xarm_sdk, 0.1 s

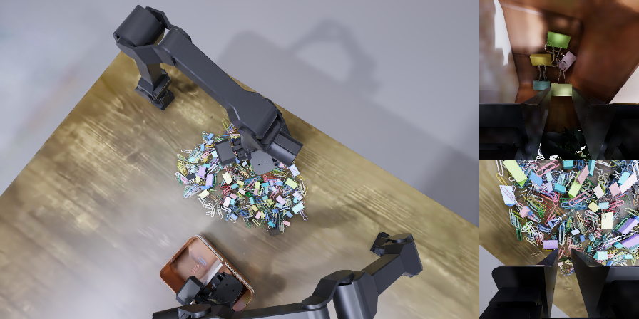R -8 -63 74, 0 0 -100, 82 -58 0, 19. L 384 97 57, 20 17 -96, 1 98 17, 29. Camera 152 7 772, -17 -11 -98, -57 82 0
right.set_servo_cartesian([-7.6, -63.4, 73.6, -179.7, -0.2, 54.6])
right.set_gripper_position(190)
left.set_servo_cartesian([384.1, 96.7, 57.4, 169.8, 11.5, 177.3])
left.set_gripper_position(286)

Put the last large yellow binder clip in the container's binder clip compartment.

right.set_servo_cartesian([-6.6, -61.8, 70.3, -179.8, -0.3, 54.4])
right.set_gripper_position(196)
left.set_servo_cartesian([383.8, 96.8, 57.8, 170.0, 11.5, 177.4])
left.set_gripper_position(411)
